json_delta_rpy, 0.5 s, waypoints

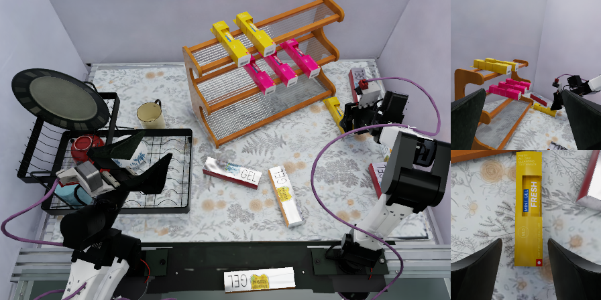R 438 -374 60, 78 25 -58, 29 -96 -3, 56. L 168 187 362, 64 -51 58, -69 -71 13, 91. Camera -183 23 941, 50 1 -86, -1 -100 -2

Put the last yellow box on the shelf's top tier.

{"right": {"position": {"x": 5.0, "y": -3.0, "z": -38.6}, "rotation": {"roll": -0.7, "pitch": -1.5, "yaw": -0.3}}, "left": {"position": {"x": 0.0, "y": 0.1, "z": 0.1}}}
